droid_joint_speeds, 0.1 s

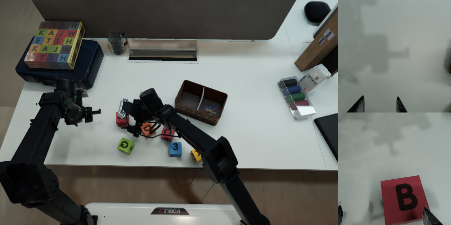R joints 43 143 119 -20 -35 -28, 399 195 74, 3 82 -56, 100 -7 -4, 75. L joints 8 103 84 -58 0 -1, 383 356 105, 18 3 -98, 16 -99 0, 28. Camera 55 -1 895, 42 2 -91, 3 -100 0

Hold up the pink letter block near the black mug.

[-0.08, 0.23, 0.32, -0.03, -0.20, -0.08, 0.14, 0.00, 0.00, 0.00, 0.00, 0.00, 0.00, 0.68]
